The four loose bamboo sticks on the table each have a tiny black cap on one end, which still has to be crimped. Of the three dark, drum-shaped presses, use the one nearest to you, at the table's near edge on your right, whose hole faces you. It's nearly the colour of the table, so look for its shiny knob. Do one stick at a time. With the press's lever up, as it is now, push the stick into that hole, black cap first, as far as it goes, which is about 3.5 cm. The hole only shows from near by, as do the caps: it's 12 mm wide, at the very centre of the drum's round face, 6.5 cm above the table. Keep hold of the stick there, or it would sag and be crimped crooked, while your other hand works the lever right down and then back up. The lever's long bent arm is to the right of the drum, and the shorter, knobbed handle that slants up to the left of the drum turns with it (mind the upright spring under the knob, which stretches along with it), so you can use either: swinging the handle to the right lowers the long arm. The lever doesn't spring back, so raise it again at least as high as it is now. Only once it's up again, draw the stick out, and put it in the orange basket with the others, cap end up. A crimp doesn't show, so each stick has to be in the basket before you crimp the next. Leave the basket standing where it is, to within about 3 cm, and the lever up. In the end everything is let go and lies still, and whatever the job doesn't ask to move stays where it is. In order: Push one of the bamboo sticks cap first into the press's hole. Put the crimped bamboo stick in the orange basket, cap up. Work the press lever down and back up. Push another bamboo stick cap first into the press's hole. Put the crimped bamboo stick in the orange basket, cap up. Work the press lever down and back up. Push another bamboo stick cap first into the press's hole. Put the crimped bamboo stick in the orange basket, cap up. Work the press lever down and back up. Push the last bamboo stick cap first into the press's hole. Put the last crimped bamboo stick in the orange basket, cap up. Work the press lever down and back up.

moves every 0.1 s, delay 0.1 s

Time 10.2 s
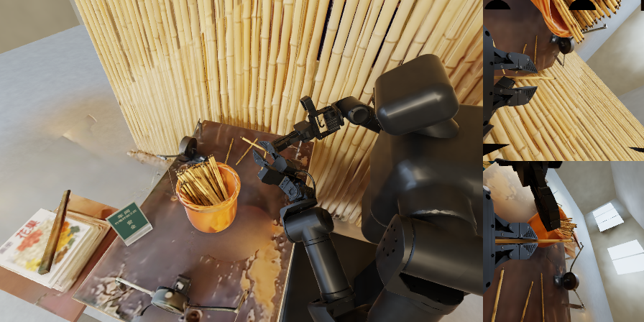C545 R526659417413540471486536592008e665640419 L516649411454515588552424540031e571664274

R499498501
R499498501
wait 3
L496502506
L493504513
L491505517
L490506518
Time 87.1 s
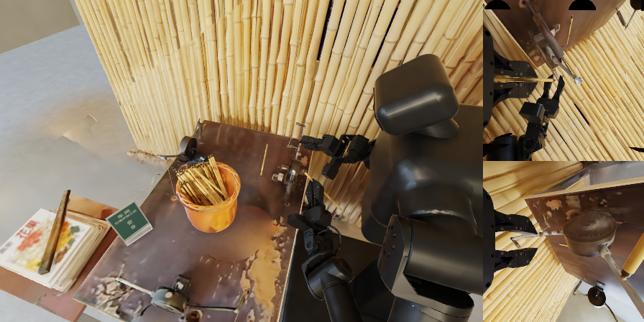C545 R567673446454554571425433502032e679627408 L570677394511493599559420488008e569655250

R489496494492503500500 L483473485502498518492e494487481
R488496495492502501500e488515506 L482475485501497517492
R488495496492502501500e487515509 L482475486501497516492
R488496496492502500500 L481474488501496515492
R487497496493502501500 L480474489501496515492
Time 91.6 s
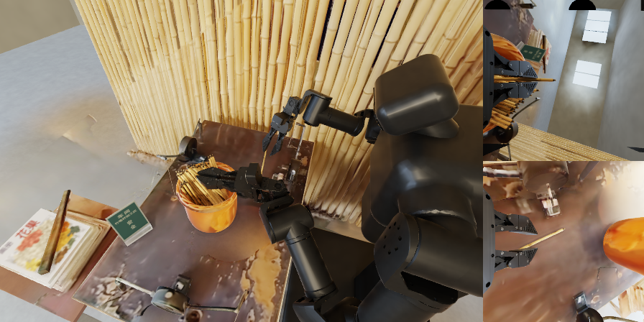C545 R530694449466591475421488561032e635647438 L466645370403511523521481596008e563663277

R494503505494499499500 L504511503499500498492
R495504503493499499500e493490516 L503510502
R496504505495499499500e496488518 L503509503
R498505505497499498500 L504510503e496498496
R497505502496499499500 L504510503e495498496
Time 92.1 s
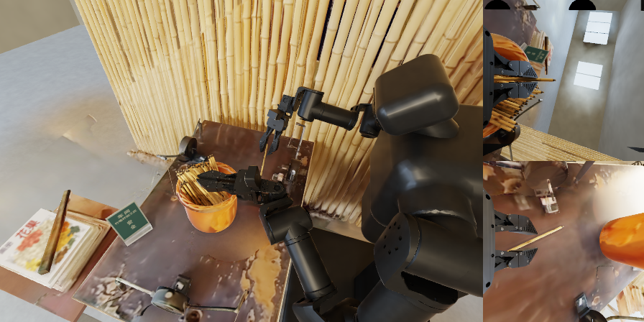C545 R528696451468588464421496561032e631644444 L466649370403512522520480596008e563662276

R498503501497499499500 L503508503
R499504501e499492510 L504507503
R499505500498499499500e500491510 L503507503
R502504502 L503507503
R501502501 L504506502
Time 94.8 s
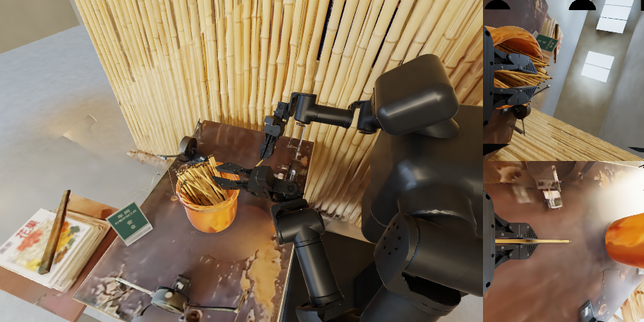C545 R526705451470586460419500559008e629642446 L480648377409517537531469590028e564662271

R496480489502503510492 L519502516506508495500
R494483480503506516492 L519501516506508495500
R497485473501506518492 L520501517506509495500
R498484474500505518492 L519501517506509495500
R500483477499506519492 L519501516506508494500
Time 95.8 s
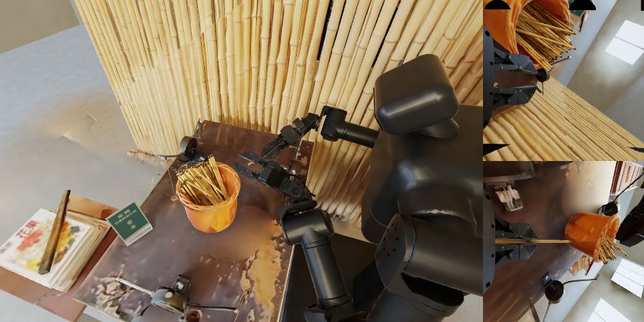C545 R523685432423553465441463572008e653648419 L498648394428520567548445568028e568662270

R509475492486503513492e515493490 L518501515505508494500
R509474495484503510492e514491498 L516501514505507495500e506502503
R510475498483502506492 L515501513505506496500
R509474499481502503492 L514503511504506496500
R506476499481503500492e510492502 L512502510504505496500
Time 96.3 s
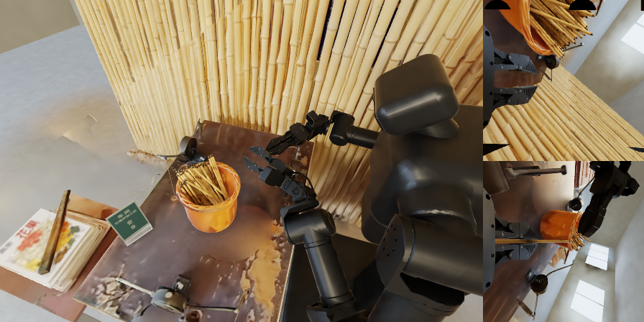C545 R527670428414526457451475583008e659646414 L507648402440519577551435556028e570663271

R503476499482504498492e512489506 L512501510503505496500
R501481497483504494492 L511502509503505496500
R499481495484506492492 L509501508503505497500
R496483493486508491493 L507501507502504498500
R494486491487509490492e507493503 L506501507502503498500
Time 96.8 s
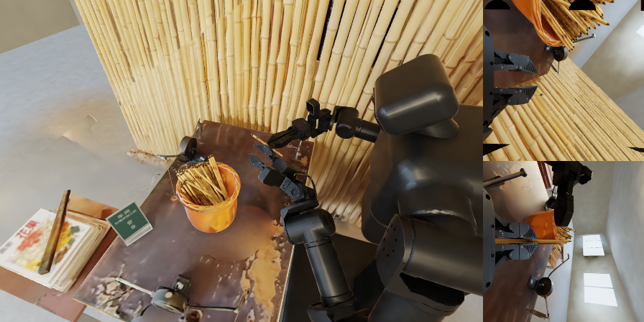C545 R527660426412520458458508591008e663643414 L512649406448518583552429548028e570663272

R493490489489509489492e504495506 L506500507502503498500
R495494487493507489493 L506500506502502499500
R496494491496504494492 L504500504
R496495494497504495493 L503501503501501499500e493499499
R497499495497505494493 L503501503501502498500e491498498
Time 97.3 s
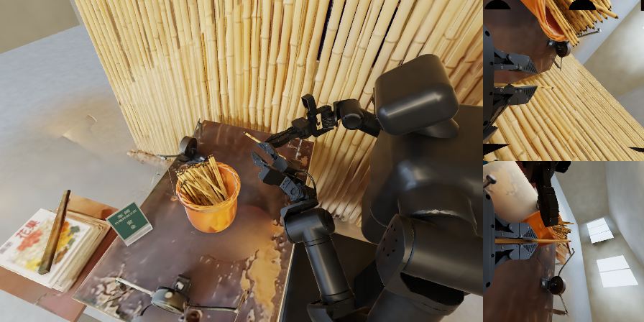C545 R524657421411530465474528592008e664642415 L514649409451516586552426544028e570663273

R497496494498504496493e498500506 L502501503
R498498496498504496493e499499508 L502500503501501500500
R500502494498503494492 L503501504501502500500
R499500496499502496492 L502501503
R498498497499502497493 L502500503
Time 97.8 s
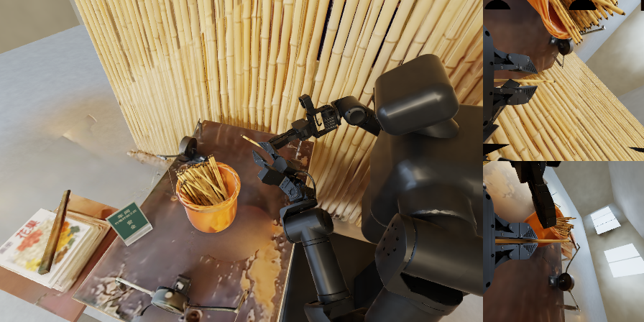C545 R524657419412537470483534592008e662643417 L515649410454516587552425541028e568663272

R500501497499503496492 L502500504501501499500
R500499498e500499505 L501500503
R499498500e503496506
hold
hold
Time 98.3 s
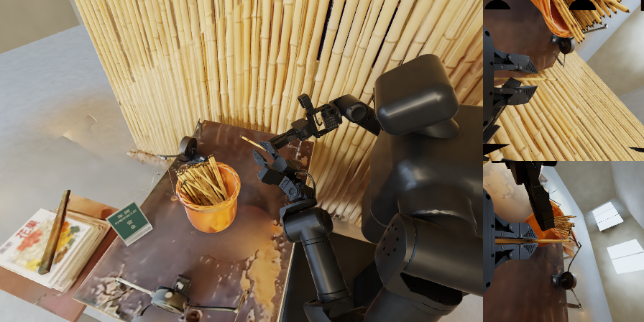C545 R523657418413540472487536593008e660644418 L516649411455516588552424540028e568663273

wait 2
L496502507
L492503514
L490504518
L490505519
Re504494506 L492505516
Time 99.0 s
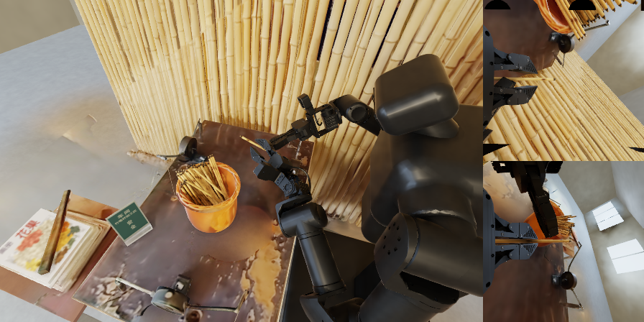C545 R523657418413540472487536593008e660644419 L513650416454515588552424540028e566663278

Re505494507 L494504513
L497503508499500500471e487497505
L500501503499500500471e486497499
L501501501499500501479
L501501500500500500492
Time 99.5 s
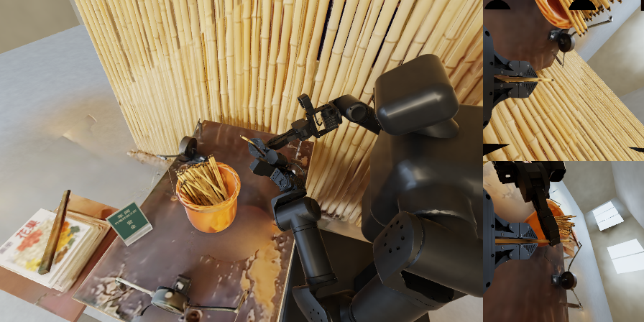C545 R523657418413540472487536593008e661642420 L510651421454516587551424540008e562663282

R500499500500500500522 L501501500500500500492
R501499500500500500522 L501501500500500500492e491497497
R508496502500500500519 Le489497497
R515493505500500500508e517486499
R520495513505499501500e524478499
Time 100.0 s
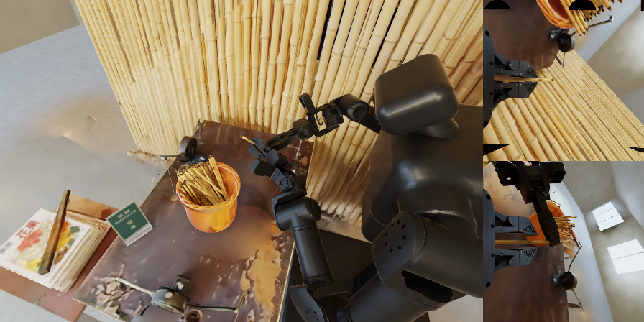C545 R525656418413540472487536592028e663640420 L510652421454516588552424540008e560662281

R523500519511498501500
R522506520516498500500 L508495496502500501492
R519509519518498500500 L517491493504501501492e500499489
R517510515518498500500 L528489491504503502492e504500485
R516512514518498500500 L533488490503503504492
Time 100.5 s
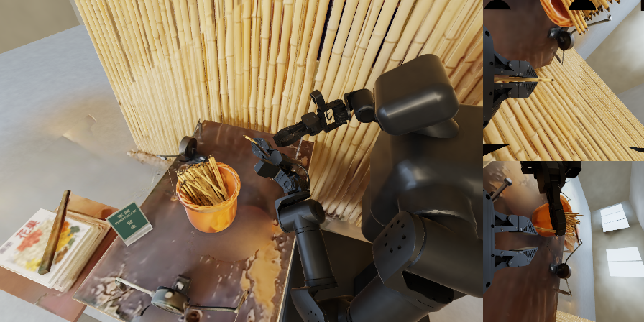C545 R534657428412543480483512598029e674629418 L514649419454512588553424538008e561662279

R516512510517498500500 L535488488503504504492
R517513510517498500500 L536490486502505504492
R517514508517499500500 L534492484501505505492
R517515507517499499500 L535493484501506505492
R517514505516499499500 L534497482501507504492
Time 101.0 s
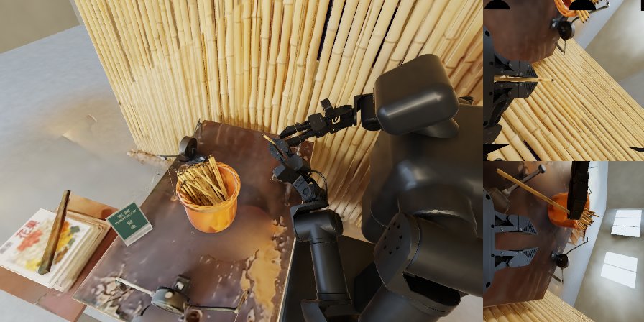C545 R541661434412546493480478595029e682618415 L531644412460505592562428531008e564661269

R517513505517500499500 L533499480501507504492e510494473
R518513503517500498500 L532503479501508504492e511492471
R518513501517500498500e508478497 L531506479501509502492
R517512500517500497500 L527511479501509501492
R517513497517499496500 L528513479502509500492
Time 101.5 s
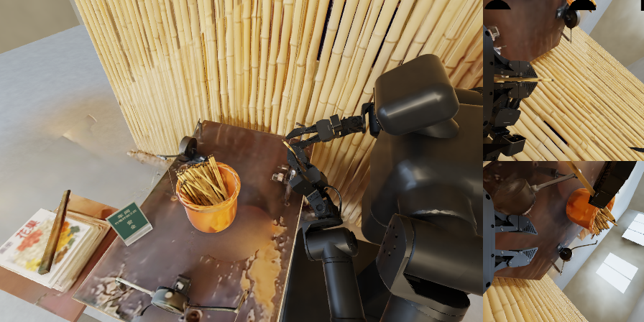C545 R549667437412547508480448583029e687609412 L547645403474501596571432520008e568657256

R516510496517500497500 L527519480502510498492
R516510495516500496500 L526522482501510496492
R517510495516501495500 L523528486501509493492
R516509496517501494500 L523529489502508491492e512497491
R515508495516501493500 L522533493501507489492e515500497
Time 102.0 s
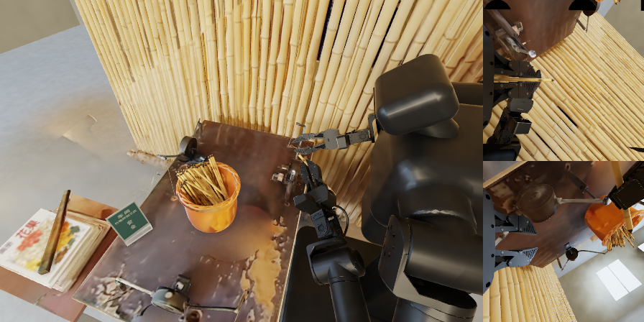C545 R557671437415548524475425561029e689602409 L560654395491497600569428504008e569653246

R514507496515501493500 L519534497500506487492
R514506497515502492500 L518533502500504486492
R513505498515502491500 L519533505500504485492
R511504498514501491500e500504493 L520533508500503484492
R511504500514501491500e499507495 L518533510499502484492
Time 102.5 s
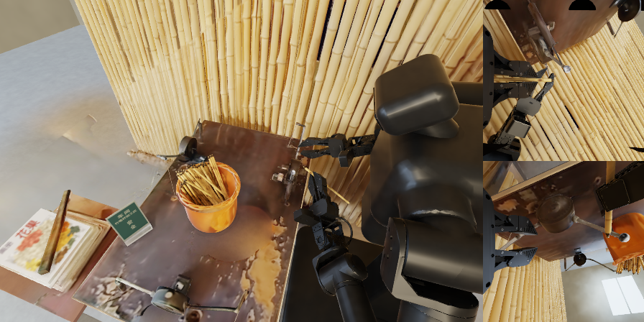C545 R564674436423549540464414536029e690602404 L570669395500496600549413497008e576655249

R510504502513501490500 L518531513499501483492
R510504503513502489500 L517529515499500483492e521510520
R509502507514502490500 L516526517499500484492e522509520
R508503508514501490500e496515499 L512524516498499485492
R508502511514501489500e495516506 L508521515498499488492
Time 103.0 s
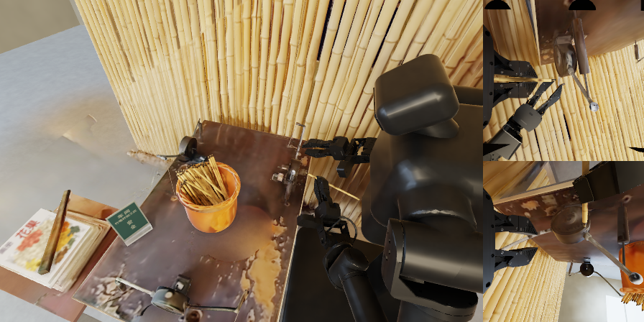C545 R569675439433550555448416513029e689606399 L579683403500496600522402496008e584660258

R505501509513500489500 L508518514498499489492
R503500506507501494500 L504511509499499494492
R503501508507501494500 L503509507499499495492
R503500510509500492500e496511510 L503510508498499494492
R502500509506500495500e496509516 L503507507499499495492
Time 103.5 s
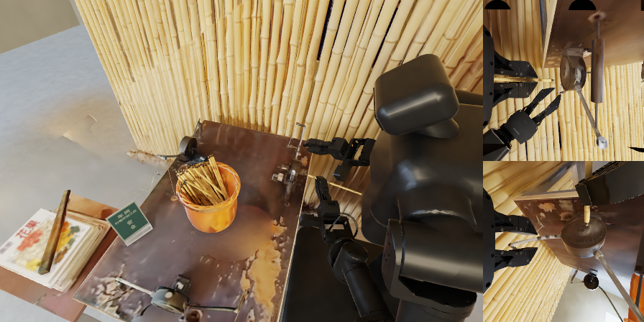C545 R572675443441549565435424498029e688611399 L582689409498498600507400499008e589662265

R500499506505500497500 L500506506499499496492
R502500507505500496500 L499506506499499496492
R502501506504500496500e497506507 L498505505
R501500506504500497500e497506510 L496504503
R499499506504500497500 L493502503
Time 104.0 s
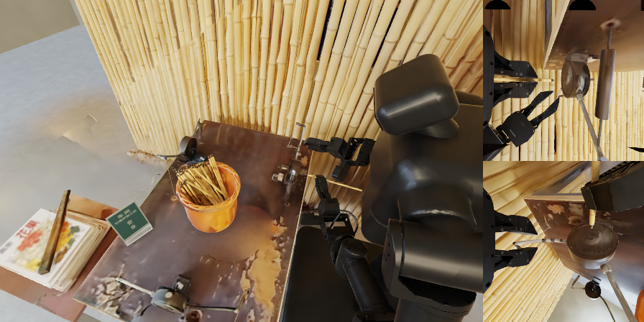C545 R573675447444547569430429491029e686614403 L582692412497500600500400500008e590662268

R500500505503500498500 L492501503
R500500505503500498500 L492501502
R500500506503500498500 L493501502
R500500505e498503506 L494501501
R500499503e499502506 L496501500
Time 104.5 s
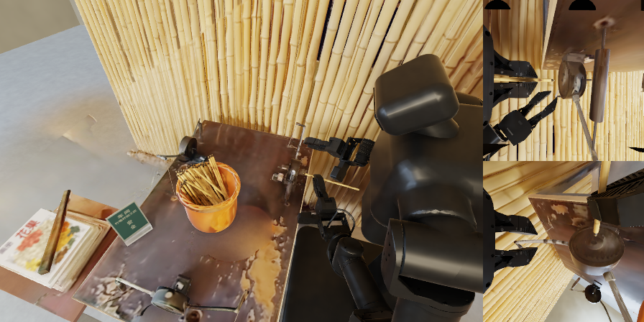C545 R573676449446545571427433488029e686616404 L580692413497499600500400499008e589663270

L498501500
L498501500
L498501500
L498501500
hold
hold
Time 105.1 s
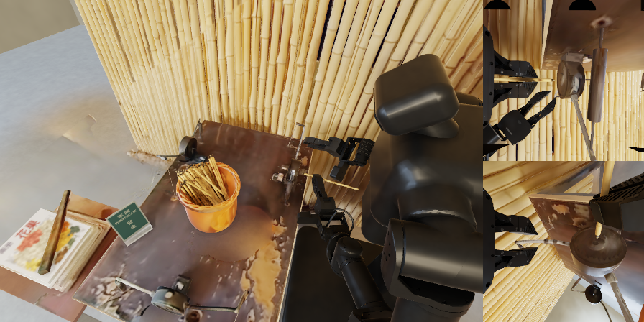C545 R573675449446545571427433487029e685616406 L579692413497500600501400500008e589663270

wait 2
R499501502 L498501501
R497503503 L496500503
R497503505 L495499504
R497503505 L494499504
R497504506 L493500503
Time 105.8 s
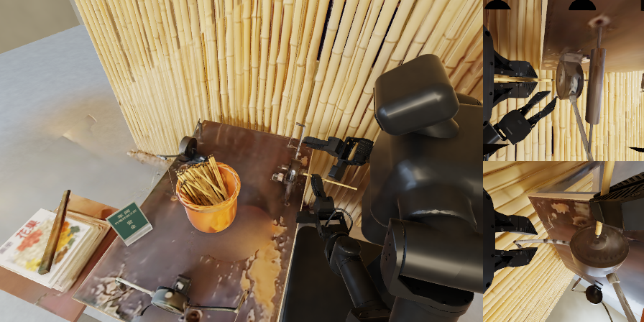C545 R572676450446545571427432488029e685617406 L578692414497500600501400500008e588663270

R497504505 L493499503
R496503505 L494498503
R496504505 L495499502
R497504505 L496499502
R497503505 L495499502
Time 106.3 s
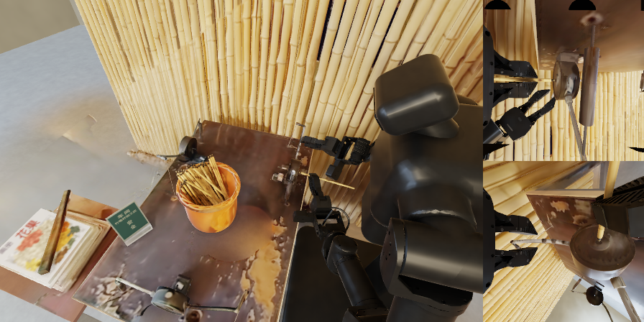C545 R570678453446545571427432488029e683619408 L576692415497500600501400500008e586663271

R497503506 L494499502e492501501
R497503506 L494500502e491501501
R496504505 L496500502
R496504505 L496500502
R497503505 L495499502
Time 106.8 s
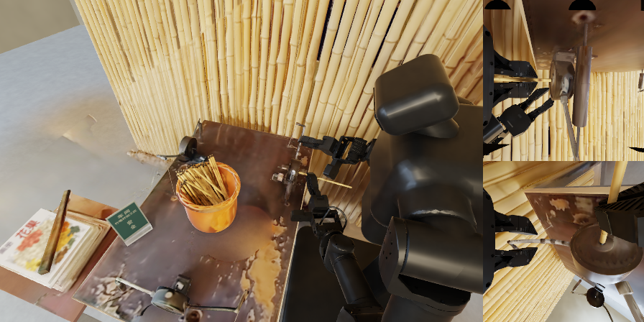C545 R568679455446545571427432488029e682621409 L574692416497500600501400500008e584664272

R497503506 L493499503
R497504506 L492499503
R497504505 L492499503
R498502503 L493499503
R499501501 L492499503
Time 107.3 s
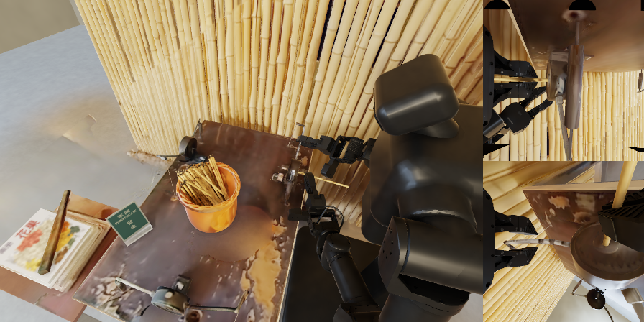C545 R567680457446545571427432488029e681623411 L571692417497500600501400500008e582664273

L493499503
L493499503
L493499503
L493499502e491500502
L494499502e491500501
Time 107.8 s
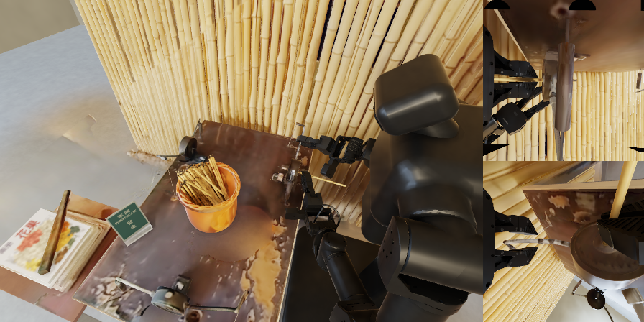C545 R566680457446545571427433487029e681623411 L568692418497500600500400500008e581664274

L498500502
L496500502
L495499502
L494498502
L500500500
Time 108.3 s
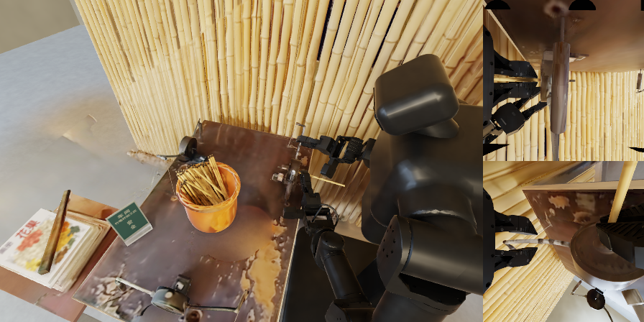C545 R566680457446545571427433487029e681623411 L567693419498500600500400500008e578664274

L500500500500500500492
hold
hold
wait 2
R500500500500500500478
R500500499500500500478
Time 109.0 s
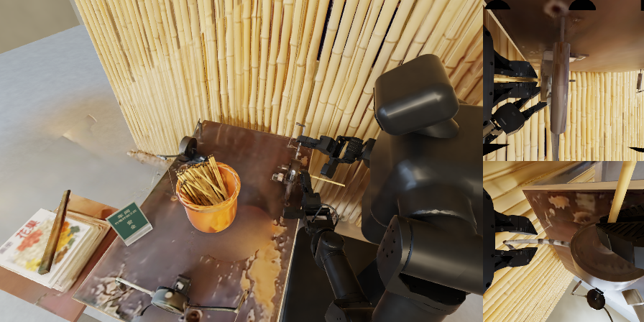C545 R567681457446545571427433487027e681623411 L567693419498500600500400500008e578664275

R500500499500500500483
R500500499500500500495
R501507501495500502500
R502513502491500503500
R502517502488500504500
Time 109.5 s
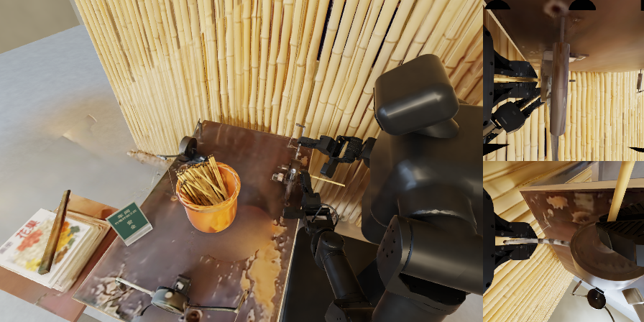C545 R567682458445547569429431491010e681622412 L567693419498500600500400500008e578664275

R502519502487500505500
R501520501487500505500
R501521500486499504500
R500521499486499504500
R500519498487499505500
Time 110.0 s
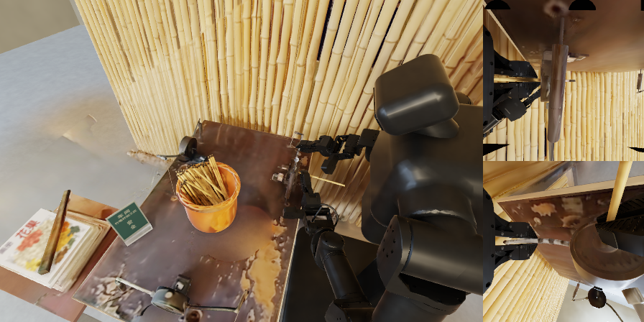C545 R567693459441558556435425509010e681618419 L567693419498500600500400500008e578664275

R500511498493499503500
R500510498494499502500
R500512497492500503500
R500509497494500502500
R500508497495499501500
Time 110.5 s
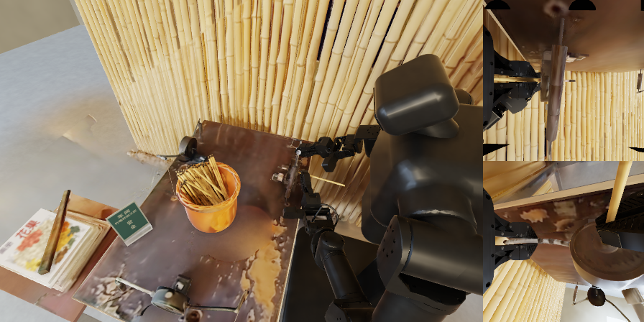C545 R567699458437562547440423521010e681616422 L567693419498500600500400500008e578664275

R500509497494499502500
R500507497495499502500
R500506497496500501500
R500507497496500501500
R500505497497500501500
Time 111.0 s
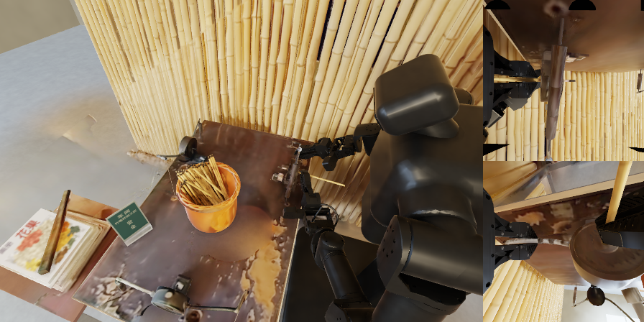C545 R566702457435564542442423527010e681615422 L567693419498500600500400500008e578664275

R500504497497500501500
R500505497497500501500
R500504497
R500504497498500500500
R500503498
